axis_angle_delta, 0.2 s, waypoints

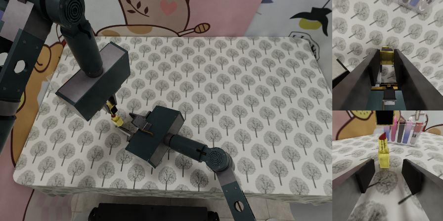R 449 41 37, 44 80 -41, 87 -49 -1, 45. L 466 80 119, 8 14 -99, 87 -50 0, 20. Camera 237 -92 527, 47 4 -88, 4 -100 -2

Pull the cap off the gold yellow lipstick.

right position: -2.2 -6.1 0.7; rotation: -0.75 -0.32 -0.58 1.5; gripper: 4.5
left rotation: -0.36 0.75 0.55 0.3; gripper: 0.0
